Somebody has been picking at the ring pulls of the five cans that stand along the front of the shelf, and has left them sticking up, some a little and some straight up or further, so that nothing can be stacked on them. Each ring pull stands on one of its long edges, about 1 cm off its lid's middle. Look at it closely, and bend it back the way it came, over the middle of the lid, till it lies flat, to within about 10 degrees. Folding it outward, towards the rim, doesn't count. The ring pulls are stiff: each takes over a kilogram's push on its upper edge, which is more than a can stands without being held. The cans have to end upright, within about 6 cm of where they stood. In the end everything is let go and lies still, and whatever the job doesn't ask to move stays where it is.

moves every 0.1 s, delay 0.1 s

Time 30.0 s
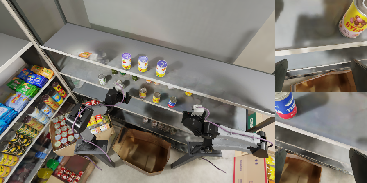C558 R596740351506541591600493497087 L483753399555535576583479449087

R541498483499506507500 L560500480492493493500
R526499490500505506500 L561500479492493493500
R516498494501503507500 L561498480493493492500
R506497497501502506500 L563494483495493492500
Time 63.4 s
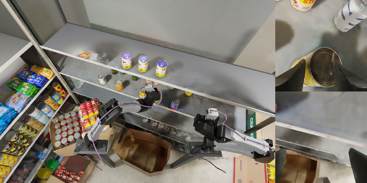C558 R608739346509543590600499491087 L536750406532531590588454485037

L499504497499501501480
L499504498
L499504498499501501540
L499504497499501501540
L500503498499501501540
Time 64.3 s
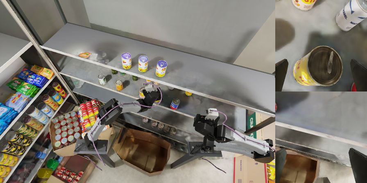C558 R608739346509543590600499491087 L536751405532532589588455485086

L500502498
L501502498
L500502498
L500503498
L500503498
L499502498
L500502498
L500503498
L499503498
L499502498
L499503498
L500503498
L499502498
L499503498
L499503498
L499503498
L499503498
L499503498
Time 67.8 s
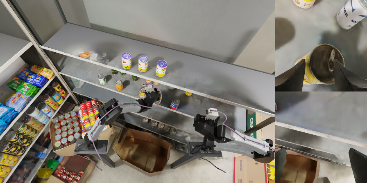C558 R608739346509543590600499491087 L536752405532532589588455484038

L500498500500500500474
L501498500500500500474
L501498500500500500540
L501498500500500500540
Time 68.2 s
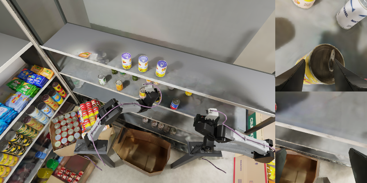C558 R608739346509543590600499491087 L536752405532532589588455484060

L500498500500499500540
L501498500500499500511
L501498500500500500506
L501498500
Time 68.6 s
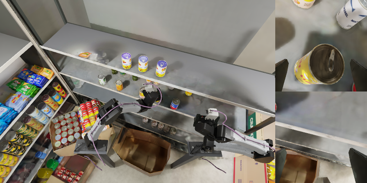C558 R608739346509543590600499491087 L536752405532532589588455484086

L501498500
L501498500
L501498500
L501498500
L501497500
L501497500
L501497500
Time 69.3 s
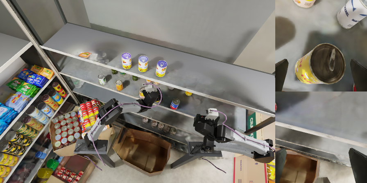C558 R608739346509543590600499491087 L536752405532532589588455484086

L501497500
L501497500
L501497500
L501497500
L501497500
L501497500
L501497500
L501497501
L501497500
L501497501
L501497501
L501497500
L501497500
L501497501
L501497500
L501497501
L501497501
L501497501
L501497500
L501497501
L501497501
L501497500
L501497500
L501497500
L501498500
L501497500
L501497500
L501497500
L501497500
L501497500
L501498500
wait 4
L500499500500499499464
L500499500500499499464
L499499501500499499480
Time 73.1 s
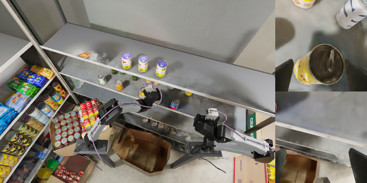C558 R608739346509543590600499491087 L536752405532532589588455484051

hold
hold
hold
L500499500500500500460
L500499500500500500460
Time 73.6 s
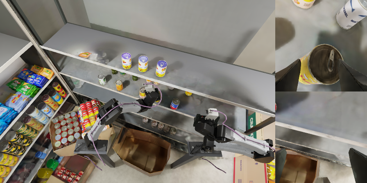C558 R608739346509543590600499491087 L536752405532532589588455485035

L500500500500500500475
L498503499500500501493
L498503499
L498503499
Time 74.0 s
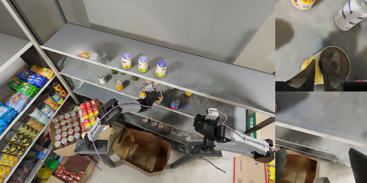C558 R608739346509543590600499491087 L536751405532532589588454485010

L498504499
L498503499500500501540
L498503499500500501540
L498503499500500501540
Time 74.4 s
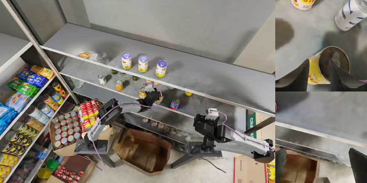C558 R608739346509543590600499491087 L536751405532532589588454485053

L498503499500500501538
L498503499500500501530
L498503499500500501512
L498503500
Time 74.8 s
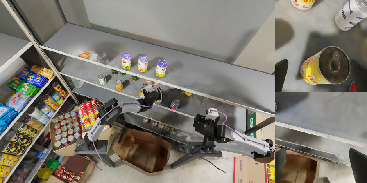C558 R608739346509543590600499491087 L536751405532532589588454485086

L498503499
L498503499
L498503499
L498503500
L498503500
L499502500
L499503499
L499503499
L498503500
L498502500
L499502500
L499502499
L499502499
L499502500
L499502500
L499502500
L499502500
L499502499
L499502499
L499502500
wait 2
L500493493504500499500
L501485485509500497500
L489494466509498507500
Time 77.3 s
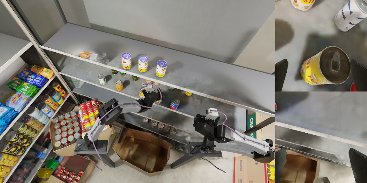C558 R608739346509543590600499491087 L536751405532528590587453483086

L481501448507497517500
L471500459509494528500
L464497478511491535500
L459496503511488541500
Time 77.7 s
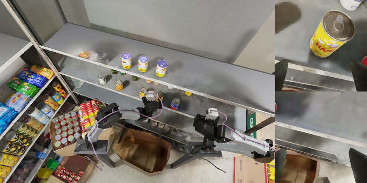C558 R608739346509543590600499491087 L529756389523530593597484481086

L456496517510487544500
L465487522509488544500
L473485525508488543500
L475488529506489538500
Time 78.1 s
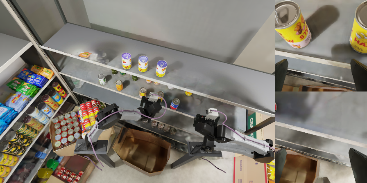C558 R608739346509543590600499491087 L520752392504528596597524489086

L476489532505490533500
L480491530503492522500
L486494525502495514500
L492499516501497508500
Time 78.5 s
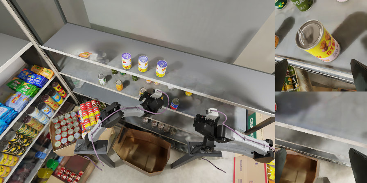C558 R608739346509543590600499491087 L515749400491524597588548496086

L496503510501498505500
L499503507501498503500
L499503507501497502500
L499504506501497501500
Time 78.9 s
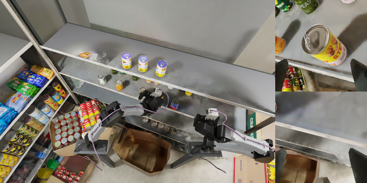C558 R608739346509543590600499491087 L514749401490524597586551496086

L499504506
L499503506
L499503506
L499503506
L499503506
L499503506
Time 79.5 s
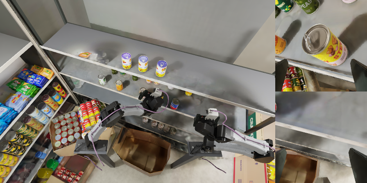C558 R608739346509543590600499491087 L514749401489523597586551497086

L499503506
L499502504
L499500502
hold
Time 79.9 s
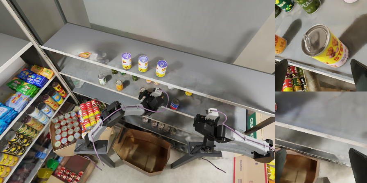C558 R608739346509543590600499491087 L514750402488523597585552499086

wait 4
L500500505
L499501509
L498503514499501500500
L498504516
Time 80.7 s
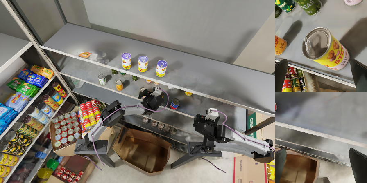C558 R608739346509543590600499491087 L513749405486522597586551501086

L500505517499504501500
L502506517499505501500
L502507513497505503500
L502510510497505504500
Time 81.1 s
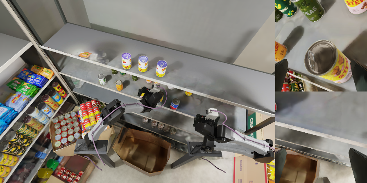C558 R608739346509543590600499491087 L511749411486521597586550501086

L504508507497505502500
L505505505498505501500
L505503503498504500500
L505503501498504500500
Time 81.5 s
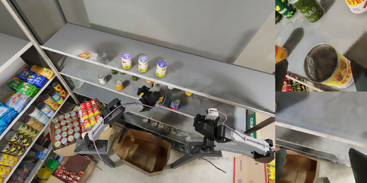C558 R608739346509543590600499491087 L511750413487522597585552500086

L505504500498503500500
L505504500498503500500
L505503500498503500500
L504504500498503500500
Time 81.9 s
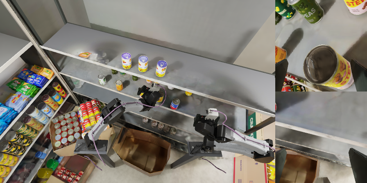C558 R608739346509543590600499491087 L511750413488522597586552499086

L504504500498503500500
L504505500498503501500
L504505499498503501500
L504505499498503501500
L503504500498503500500
L503504499498503500500
L504504499498503500500
L504504499498503500500
L504504499498503501500
L503504499498503501500
L504504499498503500500
L504504499498503500500
L504504499498503500500
L503504499498503501500
L504504499498503501500
L503504499498503501500
L504504499498503500500
L504504499498503500500
L504504499498503500500
L504504499498503501500
L503504499498503501500
L503504499498503501500
L503504499
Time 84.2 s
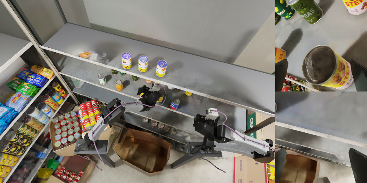C558 R608739346509543590600499491087 L512750413488522597586551499086

L502504499
L502504499
L502503499
L502503499
L502503499
L502503499
L502503499
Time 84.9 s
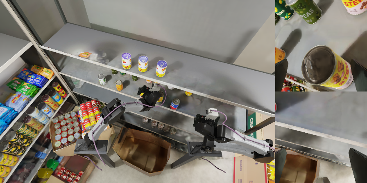C558 R608739346509543590600499491087 L512751413489522597586551498086

L501503499
L501502500
hold
hold
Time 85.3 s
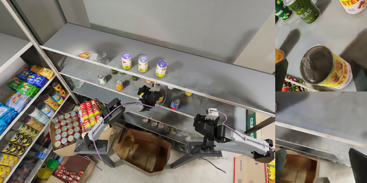C558 R608739346509543590600499491087 L512751413490523597586552496086

hold
L499501500500500500473
L499501500500500500473
L499501500500500500484
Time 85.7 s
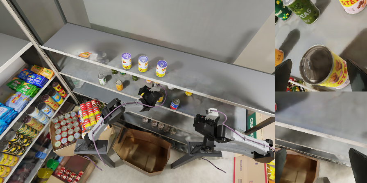C558 R608739346509543590600499491087 L512751413490523597585552496060

hold
hold
hold
L499501499500499500460
L499501499500500500460
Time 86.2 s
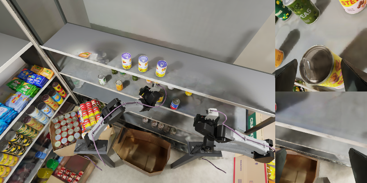C558 R608739346509543590600499491087 L513751413491523597585552496045

L499502499500499500471
L498502499500499500488
L498502499500499500494
L498502499
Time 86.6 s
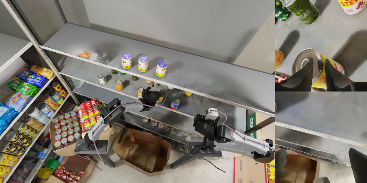C558 R608739346509543590600499491087 L513751413491523597585552495016

L498502499
L498502499
L498502499500499500540
L498502499500499500540
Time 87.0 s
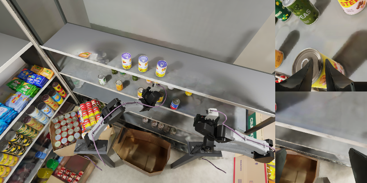C558 R608739346509543590600499491087 L513751413491523597585552495033

L498502499500499500540
L498502499500499500532
L498502499500499500524
L498502499500499500508
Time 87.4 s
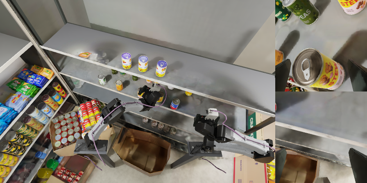C558 R608739346509543590600499491087 L513751413491523597585552495086

L498502499
L498502499
L498502499
L498502499
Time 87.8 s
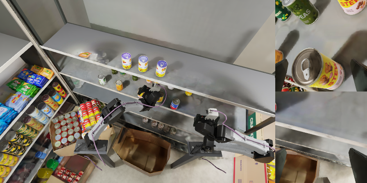C558 R608739346509543590600499491087 L513751413491523597586551496086

L498501499
hold
hold
hold
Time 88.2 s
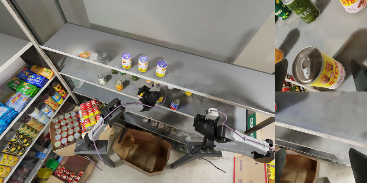C558 R608739346509543590600499491087 L512752413490523597585552496086

hold
L497501500
L494503499
L494501500
L496496501
L499492502
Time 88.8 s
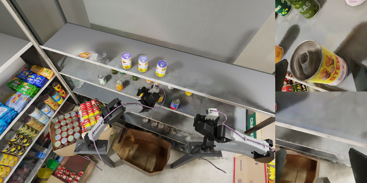C558 R608739346509543590600499491087 L510755412489524596584554496086

L500490502
L501489502
L501489502
L501489502
L501489502
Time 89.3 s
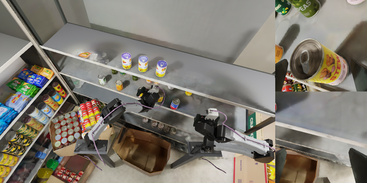C558 R608739346509543590600499491087 L510755412489524596584553496086

L501489502
L501490502
L501490501
L502490501
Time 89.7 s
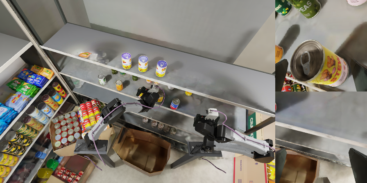C558 R608739346509543590600499491087 L510755412489524596585553496086

L502490500
L502490500
L502490500
L502490500
L502490500
L502491500
L502491500
L502494500
L502497500
L502497500
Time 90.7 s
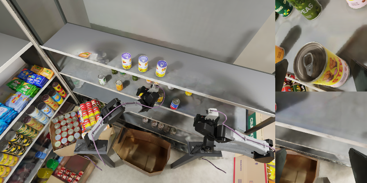C558 R608739346509543590600499491087 L510753413489524597585552497086

L502497500
L502497500
L502497500
L501497500
L502497500
L502498500500500500463
L502498500500500500463
L502498500500500499479
L502498500
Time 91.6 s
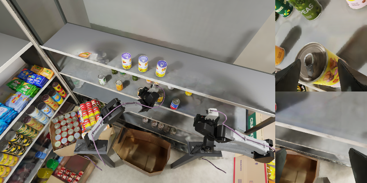C558 R608739346509543590600499491087 L510753413489523597585552497050

L502498500
L502498500
L502498500500500500460
L502498500500500500460
L501501500500500500474
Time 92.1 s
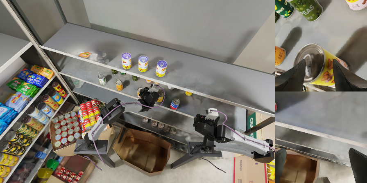C558 R608739346509543590600499491087 L510750413490522597586551497011

L500509500
L500509500
L500509500
L500509500
L500509500499500501540
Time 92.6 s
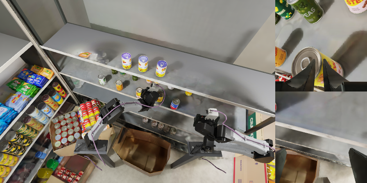C558 R608739346509543590600499491087 L510750413490522597586551497018

L500508500499500501540
L500508500499500501540
L500508500499500501538
L500508500499500501530
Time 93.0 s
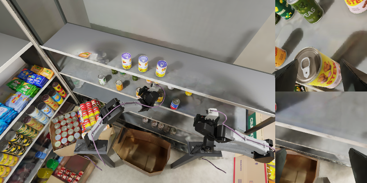C558 R608739346509543590600499491087 L510750413490522597586551497075

L500508500499500501511
L500508500
L500508500
L500508500
L500508500
L500508500
L500508500
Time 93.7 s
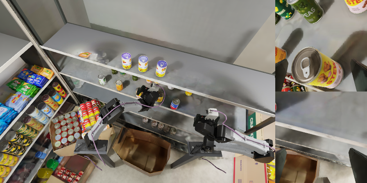C558 R608739346509543590600499491087 L510751413490523597586551497086

L500506500
L500504500
hold
hold
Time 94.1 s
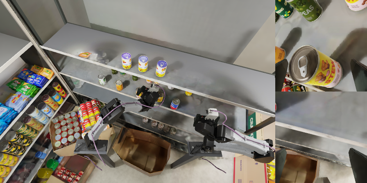C558 R608739346509543590600499491087 L510752413490523597585552497086

hold
L498490496504500501500
L497480491508500501500
L482485473502507506500
L469489455496513511500
L454482460493520508500
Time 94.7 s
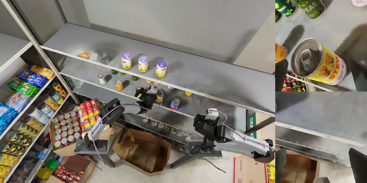C558 R608739346509543590600499491087 L502756407491523597581558494086

L448473475493524502500
L444476502494521500500
L441484526495517500500
L445489536497516499500
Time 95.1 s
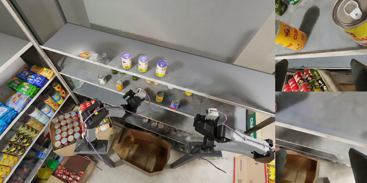C558 R608739346509543590600499491087 L480752405505531595579557477086

L448490535498518499500
L464483531501518497500
L478478529504517496500
L498480520505515497500
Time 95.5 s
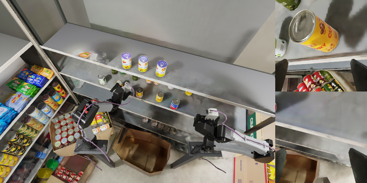C558 R608739346509543590600499491087 L460753417513535593579554469086

L507484515504512498500
L512486508504509499500
L511486507504506499500
L508485506504504500500
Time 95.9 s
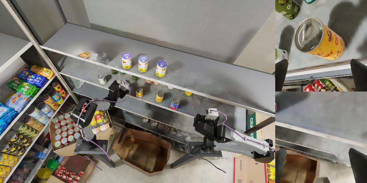C558 R608739346509543590600499491087 L461753419521534592577553463086

L507485506504503500500
L506485506504503499500
L506485506504502499500
L505485506504502499500
